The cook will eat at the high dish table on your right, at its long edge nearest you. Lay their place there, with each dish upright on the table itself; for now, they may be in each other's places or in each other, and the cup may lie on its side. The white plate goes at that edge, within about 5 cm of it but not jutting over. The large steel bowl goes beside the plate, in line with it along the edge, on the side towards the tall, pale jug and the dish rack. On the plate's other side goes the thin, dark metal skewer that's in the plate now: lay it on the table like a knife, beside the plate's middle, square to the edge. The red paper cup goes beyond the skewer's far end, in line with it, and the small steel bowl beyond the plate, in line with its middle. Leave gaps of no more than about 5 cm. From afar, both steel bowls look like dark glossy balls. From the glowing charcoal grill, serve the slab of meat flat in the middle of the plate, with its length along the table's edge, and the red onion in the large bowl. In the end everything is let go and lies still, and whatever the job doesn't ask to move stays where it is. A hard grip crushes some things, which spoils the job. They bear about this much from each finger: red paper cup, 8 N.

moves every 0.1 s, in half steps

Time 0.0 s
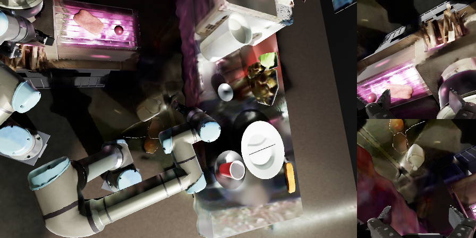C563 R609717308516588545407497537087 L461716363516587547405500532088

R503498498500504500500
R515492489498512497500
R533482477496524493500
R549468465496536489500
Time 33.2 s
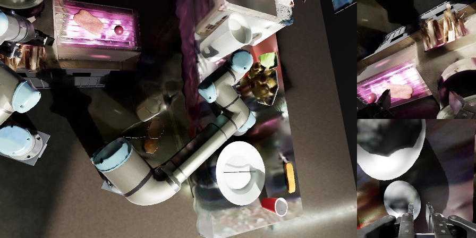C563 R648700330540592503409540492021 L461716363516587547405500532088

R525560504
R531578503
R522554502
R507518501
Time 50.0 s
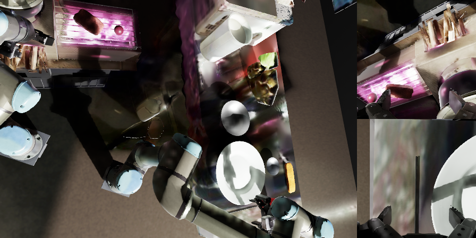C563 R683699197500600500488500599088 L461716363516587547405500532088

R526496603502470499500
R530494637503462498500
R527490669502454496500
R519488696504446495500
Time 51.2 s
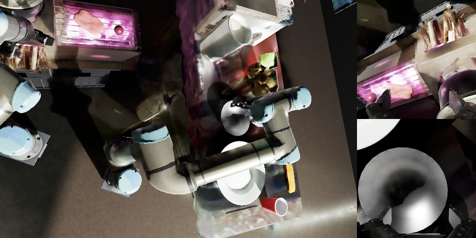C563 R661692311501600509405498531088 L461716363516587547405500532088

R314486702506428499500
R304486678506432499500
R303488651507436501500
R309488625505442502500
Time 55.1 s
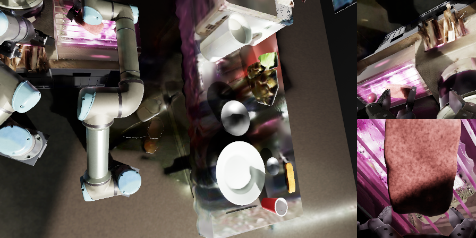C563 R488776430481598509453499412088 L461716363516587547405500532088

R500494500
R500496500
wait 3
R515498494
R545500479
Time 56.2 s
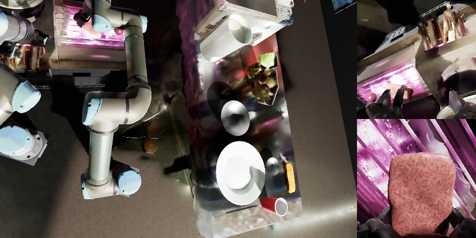C563 R499776424482598509453500412088 L461716363516587547405500532088

hold
hold
hold
R498502501500500500460
R500500500500500500460
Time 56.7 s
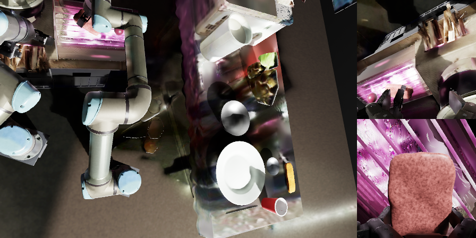C563 R499776424482598510453500412082 L461716363516587547405500532088

R500500500500500500460
R500502500500500500460
R500492500500500500460
R500484500500500500460
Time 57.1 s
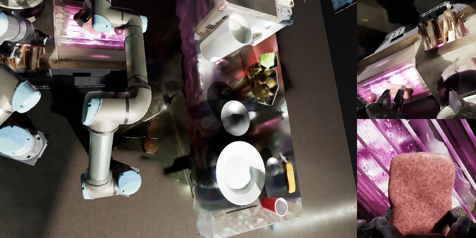C563 R499775424482598509453500412078 L461716363516587547405500532088

R500474500
R500470500
R500476500
R500484500
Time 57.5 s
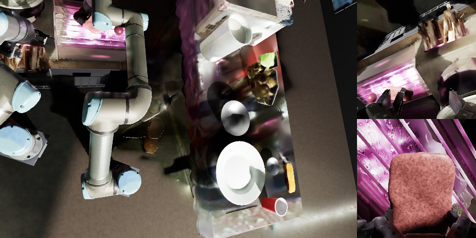C563 R499772424482598509453499412078 L461716363516587547405500532088

R500492500
R500494500
R500494500
R500494500
R500496500
hold
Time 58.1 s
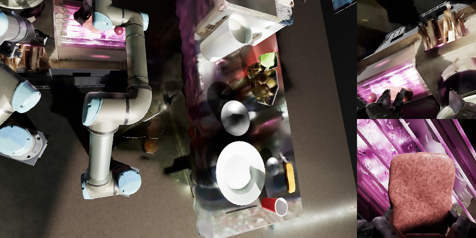C563 R499771424482598510453500412078 L461716363516587547405500532088

hold
R522484499
R584442487499506498490
R672382462499510498490
R749332423499516498490
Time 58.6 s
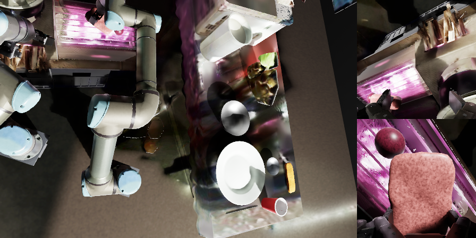C563 R518758420483598510450500414078 L461716363516587547405500532088

R681378439499512498490
R692368405500514500490
R712350359499516498490
R691368371500514500490
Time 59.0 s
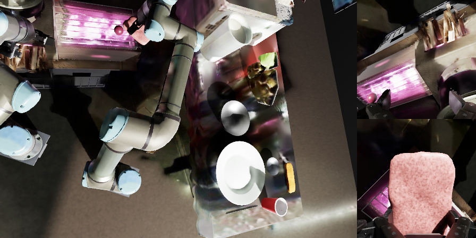C563 R552735404484598511443500418078 L461716363516587547405500532088

R662376348499514498490
R652382317498516501490
R634394334499514498490
R592414342500514500490
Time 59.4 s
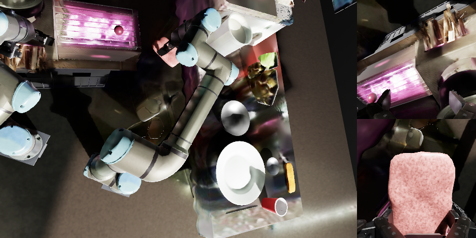C563 R581711371486598512435500424078 L461716363516587547405500532088

R567432347500512500490
R574420315500516500490
R534454386500508500490
R513482449
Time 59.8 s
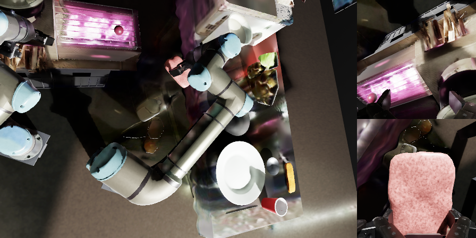C563 R591700346487598514429500429078 L461716363516587547405500532088

R503500489
hold
hold
hold
R511500499
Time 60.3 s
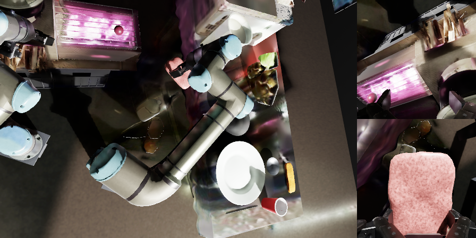C563 R591700345487598513429500429078 L461716363516587547405500532087

R536500491500506500490
R572498477500510500490
R611498460500516500490
R640496439498520501490
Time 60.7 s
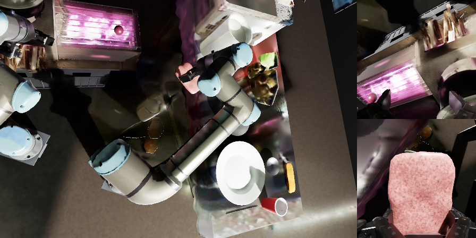C563 R606699340488598514425500434078 L461716363516587547405500532087

R665496418498526501490
R679494394500530500490
R686494369500530500490
R682492346501532502490
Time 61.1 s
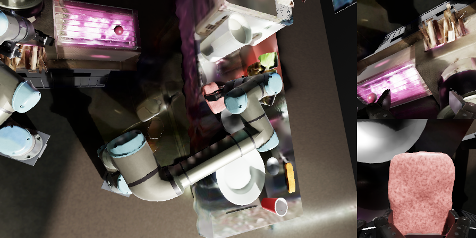C563 R638698320490598516414500449078 L461716363516587547405500532087

R671490327501534502490
R655492311501534502490
R635494299500534500490
R612494296500532500490
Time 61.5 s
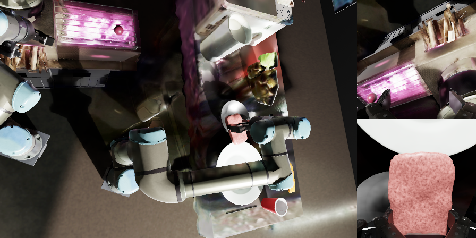C563 R662697290493598518406500466078 L461716363516587547405500532087

R588494303500530500490
R566492316503528501490
R546496334503524501490
R531496360503520501490
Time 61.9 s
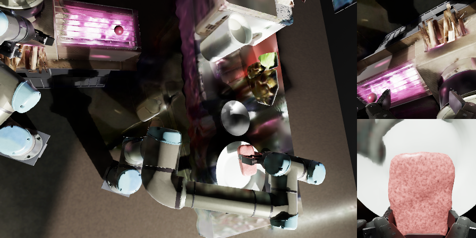C563 R676695256496598520401500484078 L461716363516587547405500532087

R519498395500514500490
R510498437500510500490
R503500473
R501500493
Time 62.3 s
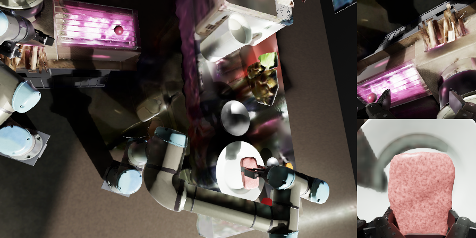C563 R678695242498598521400500491078 L461716363516587547405500532087

hold
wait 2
R502520499
R503562498
R502602499
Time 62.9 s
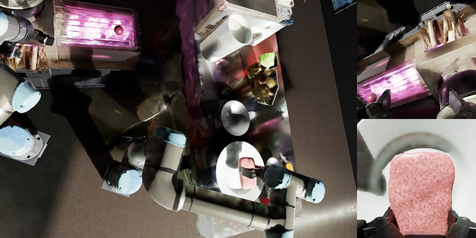C563 R679699242498598521400500491078 L461716363516587547405500532087

R497594499
R496552500
R497514499
hold
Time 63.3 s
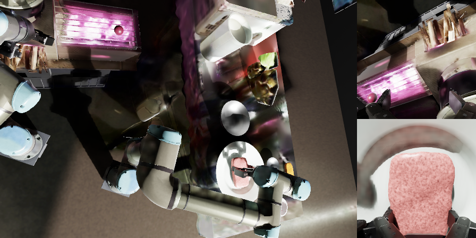C563 R678710242498598521400500491078 L461716363516587547405500532087

hold
hold
R500500500500500500514
R500498500500500500510
R501486502500500500510
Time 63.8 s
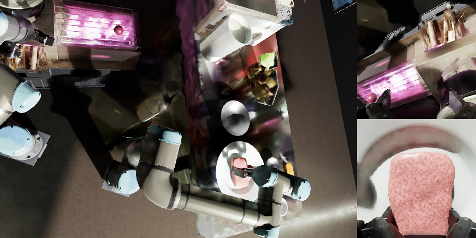C563 R678710242498598521400500491084 L461716363516587547405500532087

R500476504500500500507
R500478504
R500480504
R500476504
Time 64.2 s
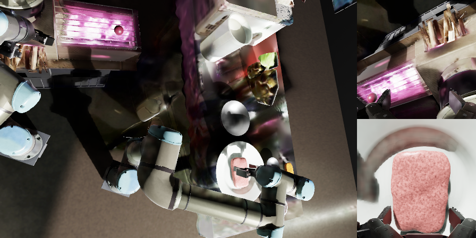C563 R678707243498598521400500491088 L461716363516587547405500532087

R500476504
R500476504
R500476504
R500478504
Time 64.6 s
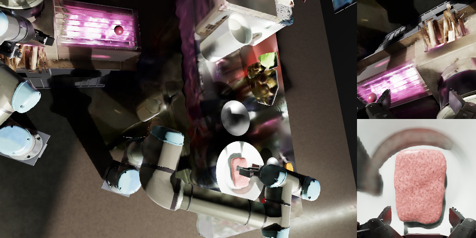C563 R678701243498598521400500491088 L461716363516587547405500532087

R500490504
hold
hold
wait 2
R497500511
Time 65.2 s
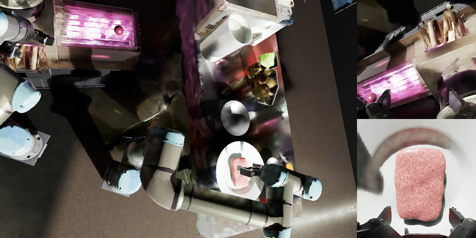C563 R678701244498598521400500491088 L461716363516587547405500532087

R489496541498498501500
R473490582497496502500
R453484623495496503500
R430480652494496501500
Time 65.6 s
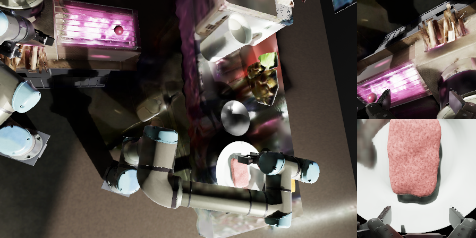C563 R672699260496598519401498489088 L461716363516587547405500532087

R409478671494494501500
R385478678493492499500
R366476673493492499500
R347474660494494497500
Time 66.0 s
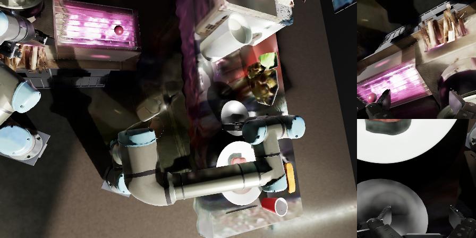C563 R655695288496599515401498485088 L461716363516587547405500532087

R342476643495494498500
R341478620496496498500
R351482594496496498500
R369482570498496497500
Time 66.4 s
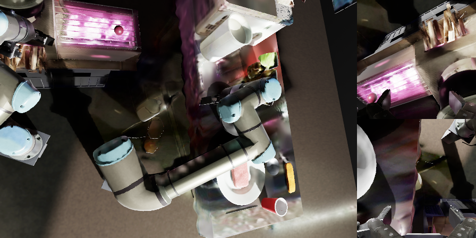C563 R626691311496599512402499482088 L461716363516587547405500532087

R398488547
R435492528
R471496510
R494500501
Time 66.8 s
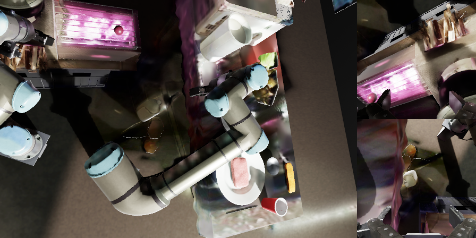C563 R612689318497599511402499481088 L461716363516587547405500532087

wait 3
R501506513
R504520555499498498500
R503544618
R491570682501496497500
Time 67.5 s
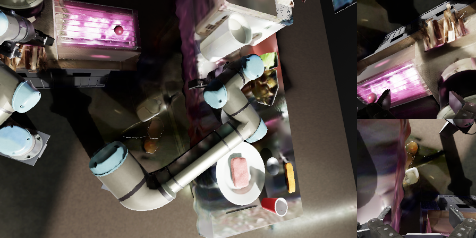C563 R613694331498599511402500480088 L461716363516587547405500532087

R461600731
R415628767502496499500
R430592680
R394606682502496499500
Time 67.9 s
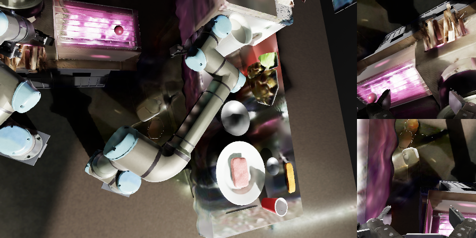C563 R602712368498599512403501478088 L461716363516587547405500532087

R350630693
R360618671
R343620644502498499500
R318632633504498500500
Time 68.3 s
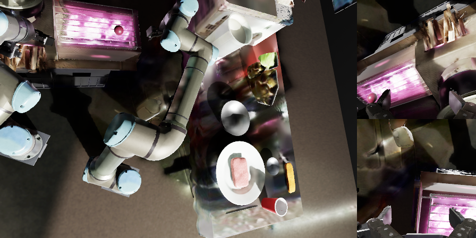C563 R575735399499599513403502476088 L461716363516587547405500532087

R333618615
R353600581503498501500
R371586560
R362590557
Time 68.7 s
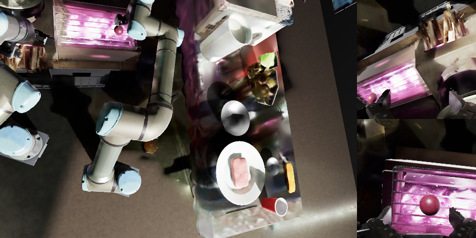C563 R546755415498599514403502475088 L461716363516587547405500532087

R439540523
R485510506
hold
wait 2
R499534507
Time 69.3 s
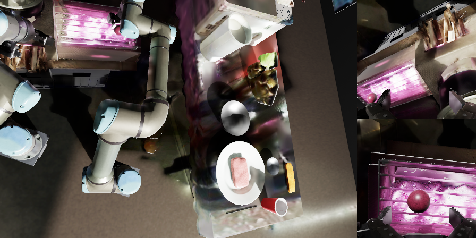C563 R541758417498599515403502475088 L461716363516587547405500532087

R498594517
R498618517
R499578510
R498524501
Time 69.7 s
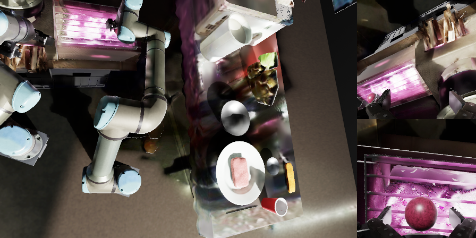C563 R541773420498599515403502475088 L461716363516587547405500532087

hold
hold
hold
R498500501503500501460
R498500501503500501460
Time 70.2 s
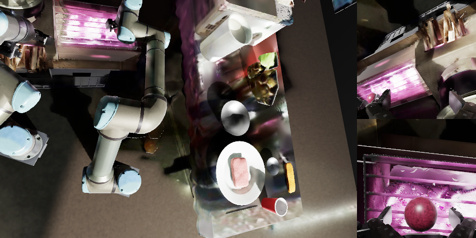C563 R541773420498599515403502475087 L461716363516587547405500532087

R500498500500500500460
R500494500500500500460
R500496500500500500460
R500502500500500500460
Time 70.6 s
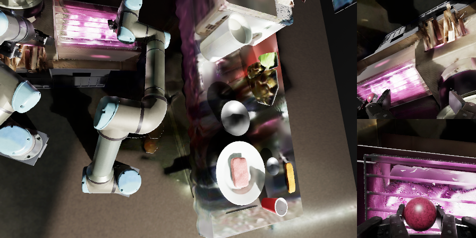C563 R541773420498599515403502475049 L461716363516587547405500532087

R500492500500500500460
R500484500500500500460
R500478500
R500472500
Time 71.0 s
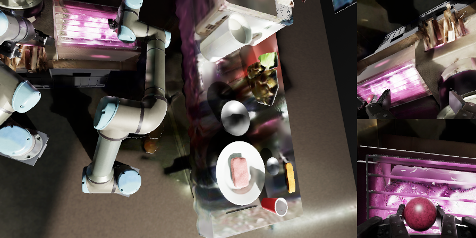C563 R541771420498599515403502475049 L461716363516587547405500532087

R500480500
R500490500
R498496501
R498496501
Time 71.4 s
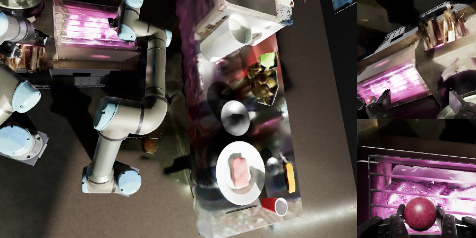C563 R541769420498599515403502475049 L461716363516587547405500532087

R500496500
hold
R533470488500502500490
R614400449500510500490
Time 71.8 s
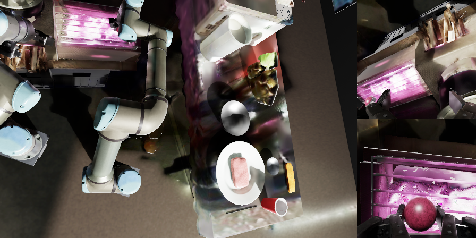C563 R544766418499599515403502476049 L461716363516587547405500532087

R707312387500520500490
R664350404502518499490
R669336365502520499490
R665332326499522498490
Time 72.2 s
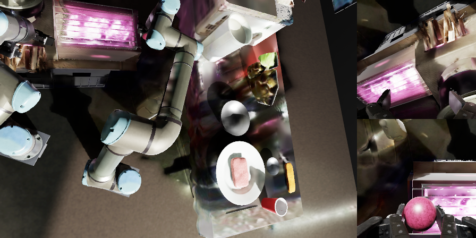C563 R576736397501599516401503488049 L461716363516587547405500532087

R648350343499518498490
R595388363500514500490
R556432404500510500490
R548442418500510500490
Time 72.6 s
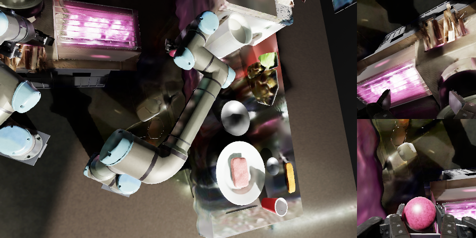C563 R595714372503599516400504498049 L461716363516587547405500532087

R510488481
hold
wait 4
R519496489500502500490
R571478460500510500490
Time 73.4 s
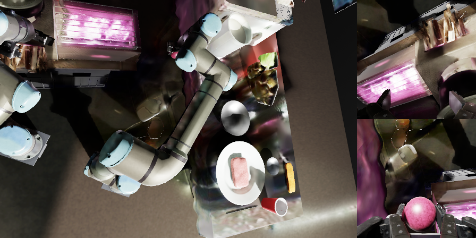C563 R596714371503599515400504498049 L461716363516587547405500532087

R638454415502522499490
R688432366501532497490
R706420323501540497490
R698418293501542497490
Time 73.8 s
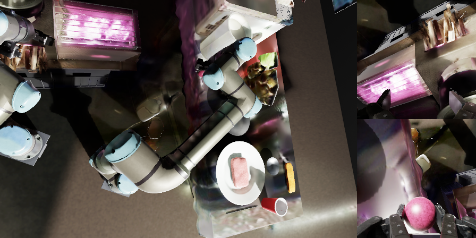C563 R631702345508599514402505519049 L461716363516587547405500532087

R670422281501542497490
R630430295501536497490
R586444332499530498490
R548464390499520498490
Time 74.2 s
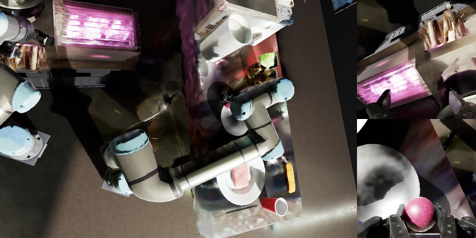C563 R653691313511599512408506539049 L461716363516587547405500532087

R518484451501510497490
R505494488
hold
hold
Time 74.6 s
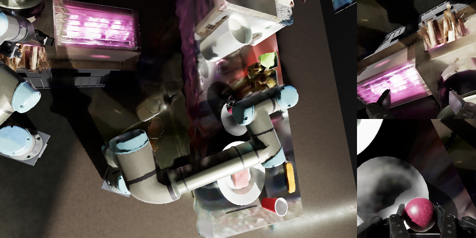C563 R655689307513598511410507543049 L461716363516587547405500532087

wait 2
R521522493500502500490
R569572475500510500490
R606622456500518500490
R596618455500518500490
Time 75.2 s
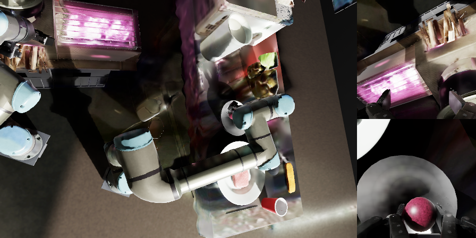C563 R665700303514598511412507547049 L461716363516587547405500532087

R550566474500508500490
R514518492
hold
hold
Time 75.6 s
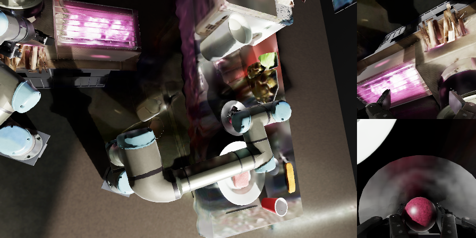C563 R671708299514598510414507551049 L461716363516587547405500532087

hold
hold
R500500500500500500539
R500500500500500500539
R497488499500500500539
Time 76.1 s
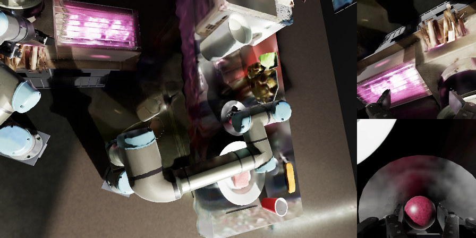C563 R671708299514598510414507551063 L461716363516587547405500532087

R496478498500500500531
R496470498500500500518
R496472498500500500506
R496470498
